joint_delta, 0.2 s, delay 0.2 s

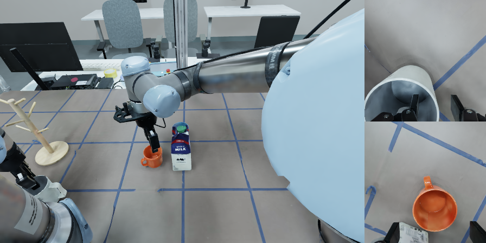R joints 127 -63 90 -117 -90 -78, 437 116 123, 0 0 -100, 90 43 0, 88. L joints -42 -78 -143 -49 90 273, 306 511 81, 0 0 -100, 71 71 0, 44. Camera -19 -14 640, 74 2 -67, 0 -100 -2

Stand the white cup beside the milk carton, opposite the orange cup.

R479319558623500478501 L500492495513500500457
